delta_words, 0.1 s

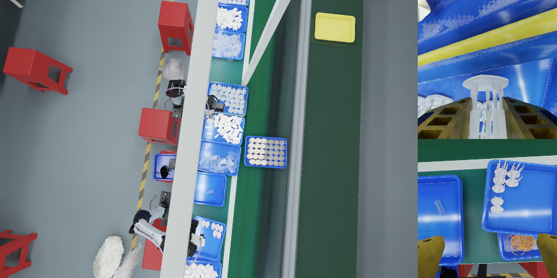R -77 1148 -437, 48 87 -6, -13 0 -99, 94. L 50 1396 432, 22 91 34, -88 4 46, 30. Camera 1453, 0 99 11, 100 0 0

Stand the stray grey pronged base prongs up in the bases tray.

R right 0 open 1 L left 8 down 7 away 10 tipaway 2 ccw 1 tipleft 2 close 4
